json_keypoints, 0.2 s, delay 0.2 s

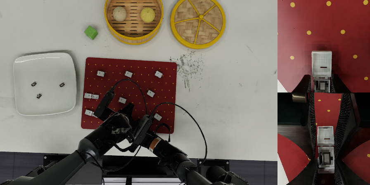R 182 41 16, 43 74 -52, 87 -50 0, 15. L 195 64 26, -3 4 -100, 86 -50 -5, 18. Camera 267 6 696, 5 0 -100, 3 -100 1
{"right": {"points": [131.1, -47.7, 77.7, 167.1, 50.1, 15.6, 197.2, 32.7, 15.5]}, "left": {"points": [198.5, 59.2, 145.7, 211.5, 54.3, 25.0, 178.4, 73.6, 26.7]}}

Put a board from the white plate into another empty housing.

{"right": {"points": [131.0, -47.7, 77.5, 173.4, 46.6, 15.6, 190.7, 36.6, 15.6]}, "left": {"points": [198.7, 58.7, 151.0, 212.2, 52.1, 30.6, 180.9, 70.4, 31.6]}}
